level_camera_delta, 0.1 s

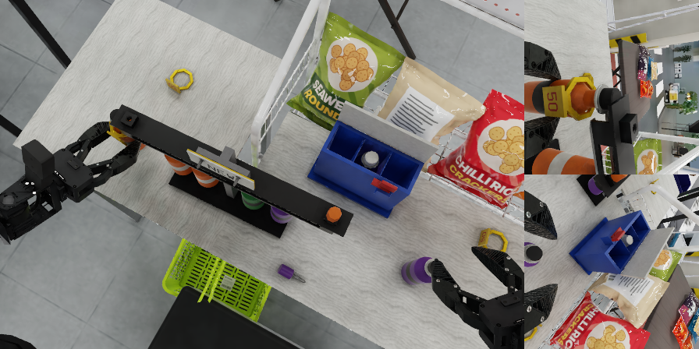R 302 766 78, -20 71 68, 96 -1 29, 61. L -254 883 326, 60 37 71, 76 0 -65, 46. Camera 975, 0 96 26, 100 0 0

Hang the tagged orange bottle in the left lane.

R500500500500500500501 L506501496500500500490
